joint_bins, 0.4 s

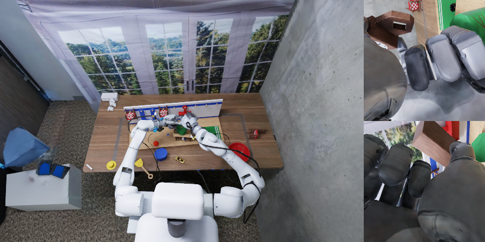R joints -28 -42 -29 -138 -73 15 55, 551 -54 321, 70 -24 -68, -65 -62 -45, 41, tips -59 -132 244, -56 -182 245, -21 -128 155, -1 -126 152, 16 -134 143. L joints 32 22 15 -95 -15 34 -49, 561 -26 265, -47 -88 -10, 70 -30 -65, 44, tips -76 147 217, -76 202 217, -33 154 119, -11 157 116, 4 170 108. Camera -157 -15 1381, 55 0 -83, 1 -100 0

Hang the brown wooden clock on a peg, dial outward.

92 107 166 104 129 109 116 117 128 128 128 128 128 128 128 128 128 128 128 128 128 128 128 116 132 142 139 147 97 124 0 128 128 128 128 128 128 128 128 128 128 128 128 128 128 128
